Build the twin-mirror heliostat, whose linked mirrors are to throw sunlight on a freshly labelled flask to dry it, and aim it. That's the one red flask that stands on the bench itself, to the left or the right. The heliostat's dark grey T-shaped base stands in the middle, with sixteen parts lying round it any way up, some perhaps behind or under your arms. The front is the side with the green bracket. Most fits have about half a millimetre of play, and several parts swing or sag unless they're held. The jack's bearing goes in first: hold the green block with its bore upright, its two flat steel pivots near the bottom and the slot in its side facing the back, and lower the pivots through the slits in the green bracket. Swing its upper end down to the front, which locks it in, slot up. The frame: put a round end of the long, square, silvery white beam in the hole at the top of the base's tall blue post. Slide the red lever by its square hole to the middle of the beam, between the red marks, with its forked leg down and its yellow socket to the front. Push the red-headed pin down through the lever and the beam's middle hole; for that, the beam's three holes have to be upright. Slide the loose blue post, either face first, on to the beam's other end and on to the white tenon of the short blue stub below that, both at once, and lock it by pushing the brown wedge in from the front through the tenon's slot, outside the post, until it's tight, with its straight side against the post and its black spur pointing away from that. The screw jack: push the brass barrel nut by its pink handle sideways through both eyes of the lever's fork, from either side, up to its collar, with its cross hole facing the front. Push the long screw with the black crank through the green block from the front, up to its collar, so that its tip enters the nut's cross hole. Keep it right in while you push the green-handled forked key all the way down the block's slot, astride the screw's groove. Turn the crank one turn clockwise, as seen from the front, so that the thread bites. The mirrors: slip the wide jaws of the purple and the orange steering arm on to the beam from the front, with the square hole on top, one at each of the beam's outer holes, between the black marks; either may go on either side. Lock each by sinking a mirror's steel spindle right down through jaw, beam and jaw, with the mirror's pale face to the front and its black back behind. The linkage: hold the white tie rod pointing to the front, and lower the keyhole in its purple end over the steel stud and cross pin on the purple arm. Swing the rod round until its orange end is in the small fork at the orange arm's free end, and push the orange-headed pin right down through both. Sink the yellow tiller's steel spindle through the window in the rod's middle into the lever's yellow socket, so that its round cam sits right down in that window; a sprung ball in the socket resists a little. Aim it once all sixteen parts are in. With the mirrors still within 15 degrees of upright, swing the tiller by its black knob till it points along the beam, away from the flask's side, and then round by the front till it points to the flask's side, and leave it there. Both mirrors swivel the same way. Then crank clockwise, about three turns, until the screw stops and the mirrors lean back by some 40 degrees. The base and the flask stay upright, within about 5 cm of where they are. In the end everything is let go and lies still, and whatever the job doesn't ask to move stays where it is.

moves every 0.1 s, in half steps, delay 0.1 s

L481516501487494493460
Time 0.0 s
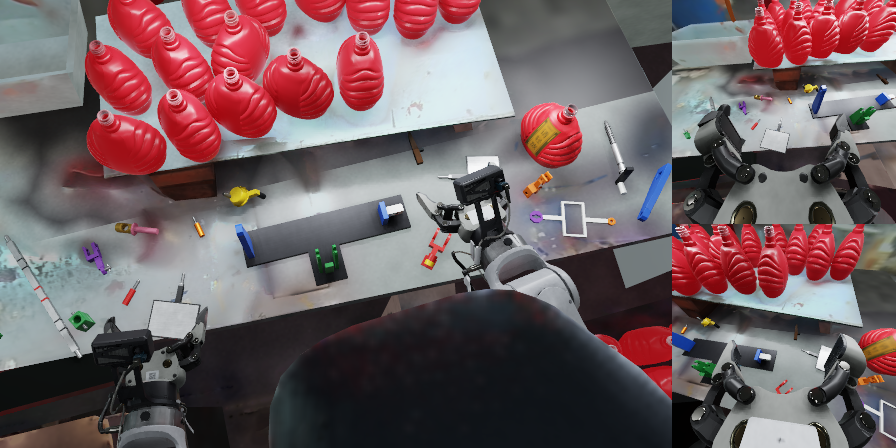C572 R544704342462526589592500539121e596698212 L433700285486526596599503514121e441674146

L460532502476488488460
L450528508474484487460
L450528508475484485460
L450528508475486485466
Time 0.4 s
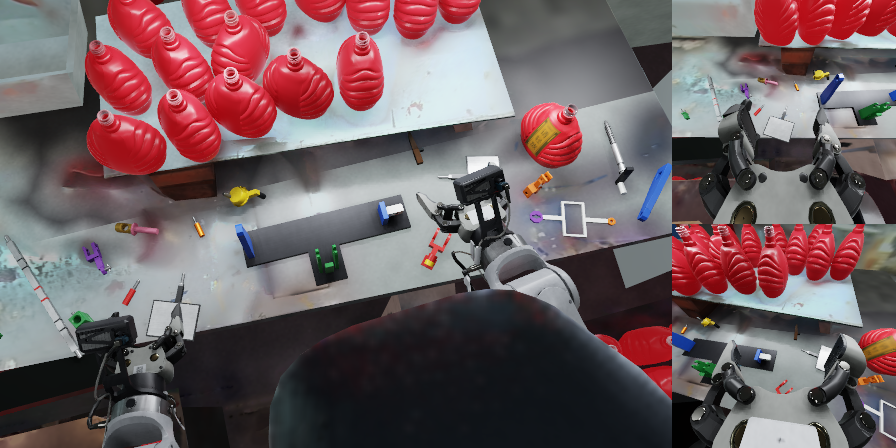C572 R544704342462526589592500539121e596698212 L426707285482544588597497522071e440677150

L447532507473486487481
L447530507473484487494
L448530509475484485500
L450530510475486485500
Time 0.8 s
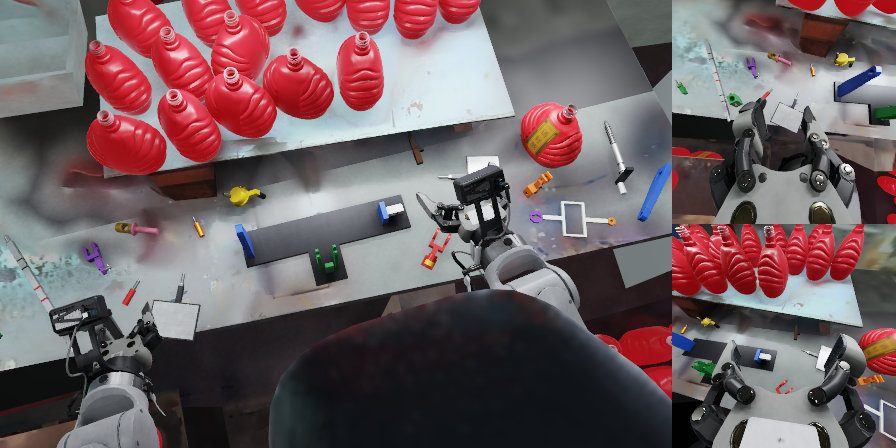C572 R544704342462526589592500539121e596698212 L416715285479564574594492534045e435683160

L448532509473486487500
L446530509473484487500
L448530509473484485500
L450532510473486485500
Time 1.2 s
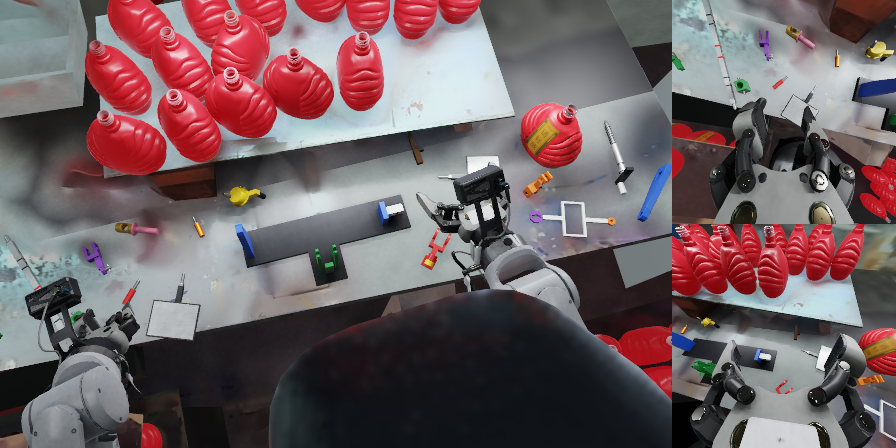C572 R544704342462526589592500539121e596698212 L406722286480580557588490546045e427686173

L450532510473486487500
L450534508473484487500
L450534508473484485500e440472563
L450534508473484485500e436462564
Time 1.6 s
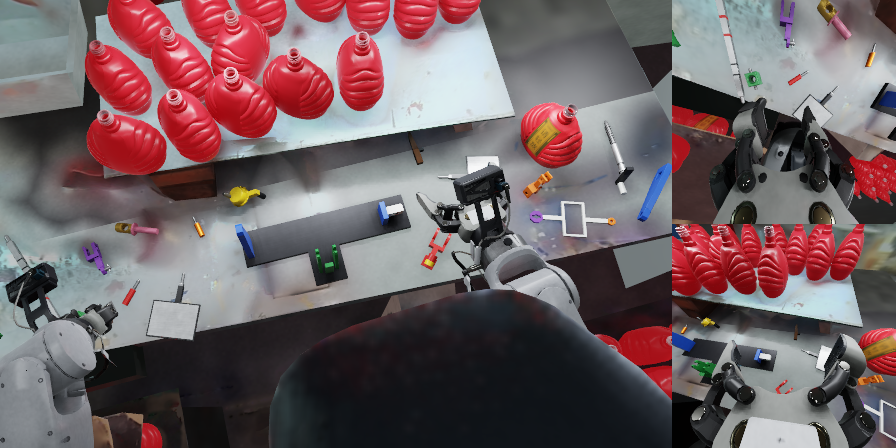C572 R544704342462526589592500539121e596698212 L396730287485592537581490557045e419685186

L443532504471486486500
L468518504484492492500
L474514505487492493500
L474522504482492491500e466466543
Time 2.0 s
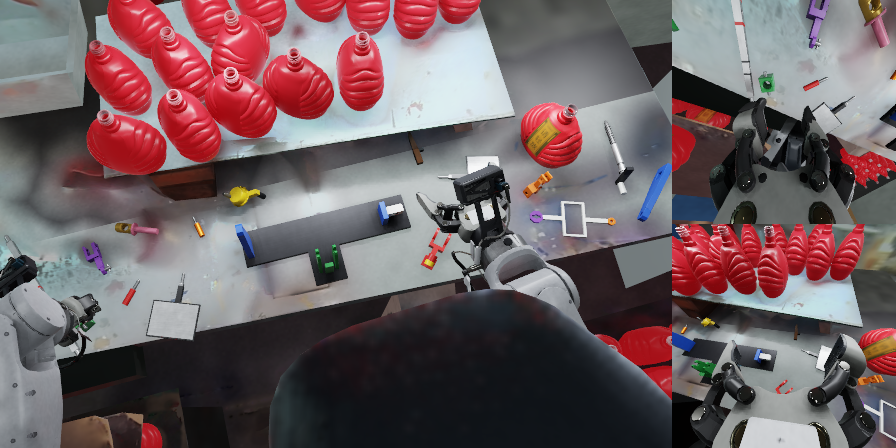C572 R544704342462526589592500539121e596698212 L388736287490597521575494566045e411679197

L470522504482492491500e461458546
L475510502488494497500
L483508502493494496500
L485510500491496496500
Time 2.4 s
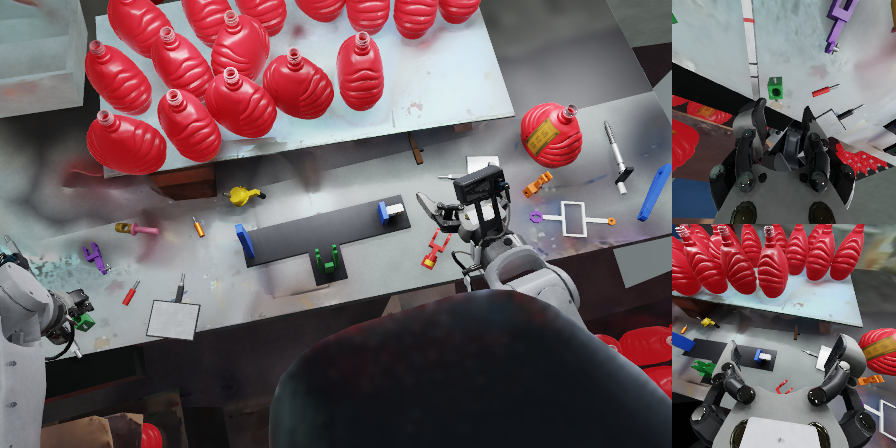C572 R544704342462526589592500539121e596698212 L383739287495599510571497570045e406674204

L487510503491496496500e481472526
L489510503493496496500e477468523
L482508499492496498500
L485508500493496496500
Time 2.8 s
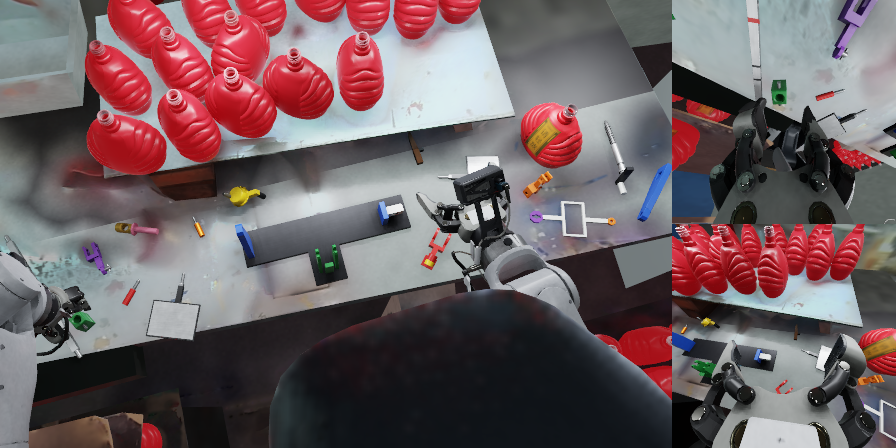C572 R544704342462526589592500539121e596698212 L381742287498600504569498572045e403670209

L489508501493496496500
L493506502494498498500e489478518
Le488480507
L492498498
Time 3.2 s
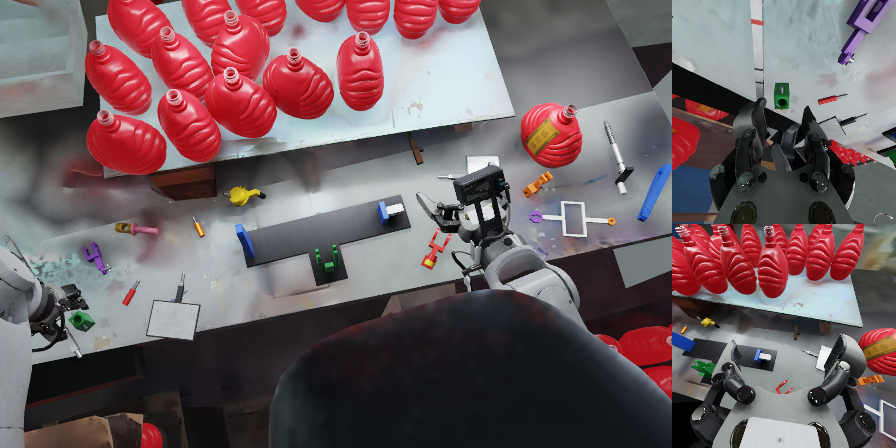C572 R544704342462526589592500539121e596698212 L379743288500600500568499573045e403668213

hold
hold
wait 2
L501516498500502500500
L499528498
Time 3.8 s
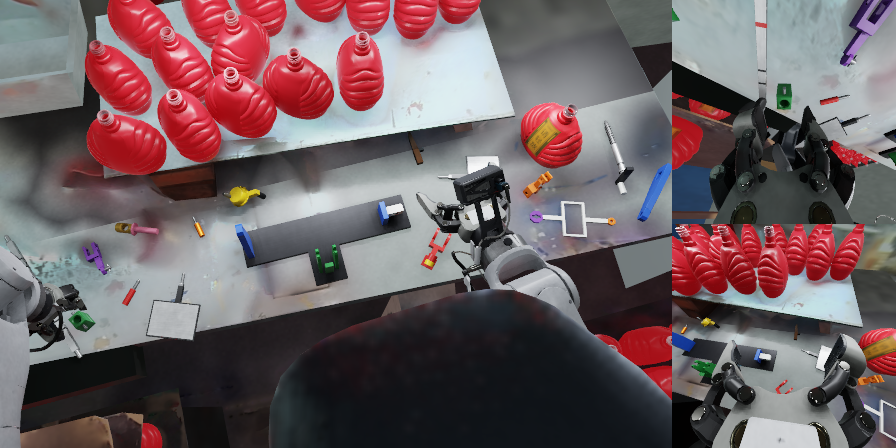C572 R544704342462526589592500539121e596698212 L378743288499600500568500573045e402667213

L503530495499504498500
L505524495
L503520497e495490505
L504520499e492488506
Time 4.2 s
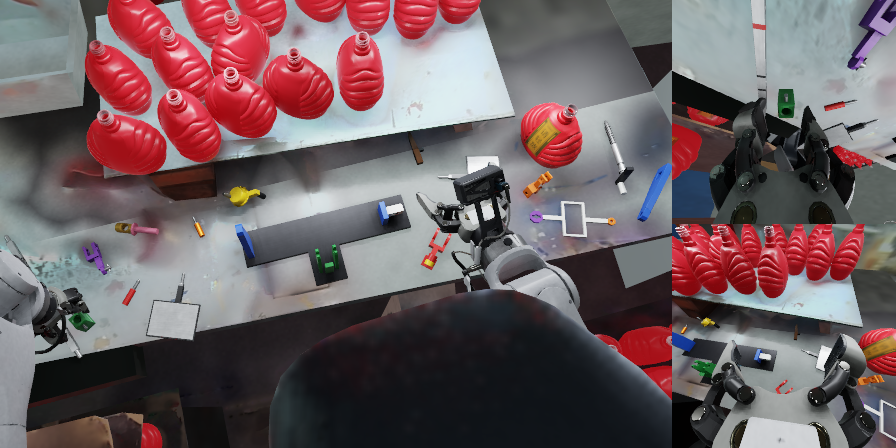C572 R544704342462526589592500539121e596698212 L379748287501600500569499572045e403668214

L495512497
L499510498
L502512501
L504516501
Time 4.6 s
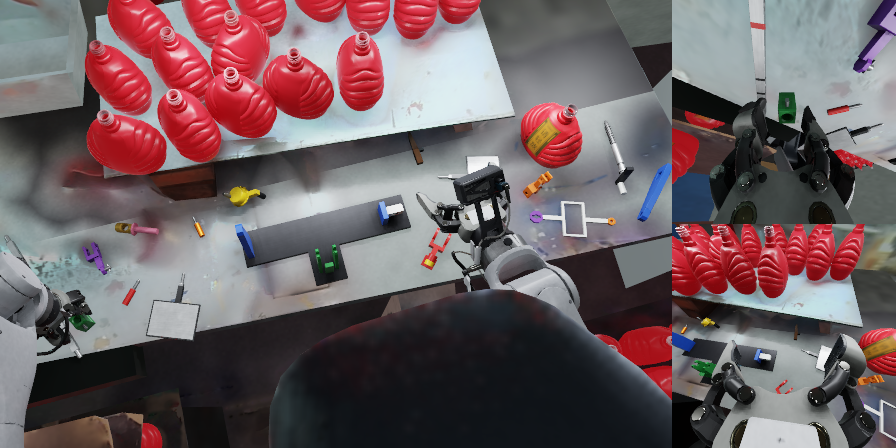C572 R544704342462526589592500539121e596698212 L378751287500600500569500572045e402667215

L504512499
L502504501498502499460e495490505
L502502501498502499460e493490504
L496500499500500500468
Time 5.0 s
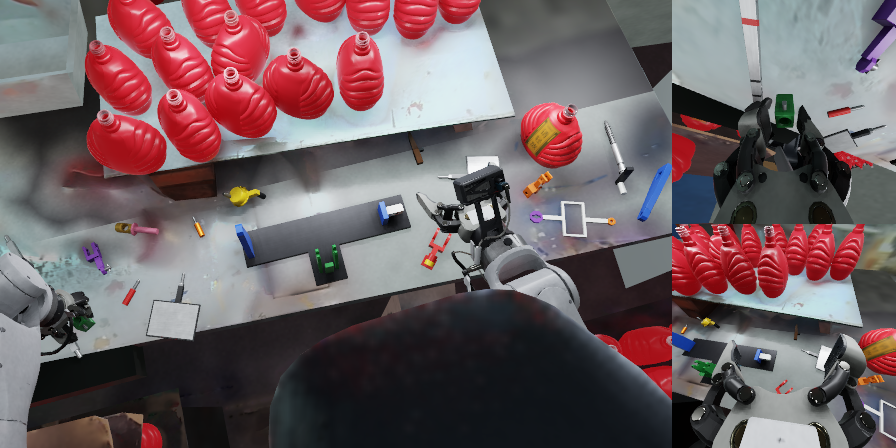C572 R544704342462526589592500539121e596698212 L379753287501600499570500572029e402667215

L498500499500500500475
L501500498500500500475
L502500501500500500475
hold
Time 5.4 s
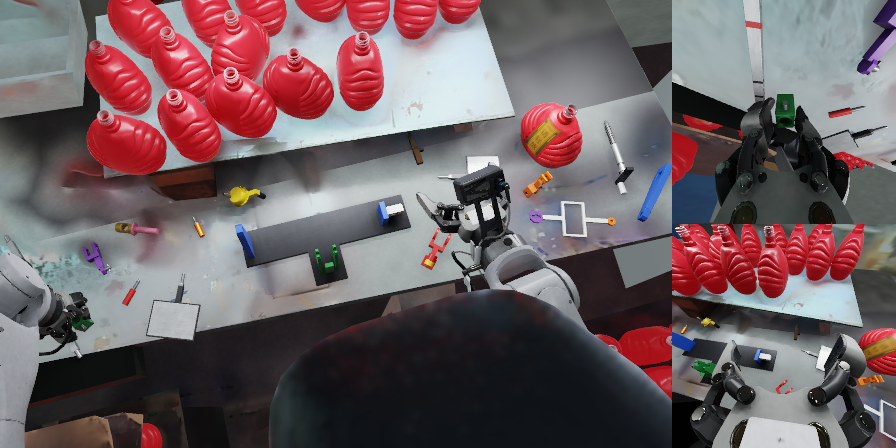C572 R544704342462526589592500539121e596698213 L378753287500600499570500572026e402666216

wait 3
R480500489492488506460 L512472501499498496490
R463500476484478512460 L522444504501498490490
R477494486490486508460 L514454508502500494490
R480494489492488506460 L529468508501498488490
